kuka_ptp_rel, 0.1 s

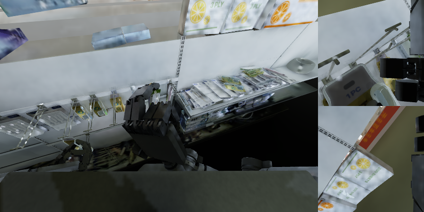R joints -81 106 28 -69 6 -63 -87, 273 14 403, 97 -25 -8, -1 27 -96, 76, tips -106 -35 153, -146 -115 151, -125 -136 151, -51 -80 42, -34 -101 42. L joints -23 -45 -139 116 -130 -76 25, 245 418 132, 98 19 10, 16 -97 20, 16, tips -108 61 138, -110 88 131, -75 92 132, -47 84 40, -28 103 41. Torso joints 145. Base. Camera 36 -1 687, 64 0 -77, 0 -100 0

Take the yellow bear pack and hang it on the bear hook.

R: GRIP(73.9)
L: PTP_REL {A1 -0.62, A2 -0.13, A3 0.27, A4 -0.13, A5 0.24, A6 -0.08, A7 -0.21}
L: GRIP(12.5)
SET_base({forward 0.0, left 0.0, turn_left -0.05})
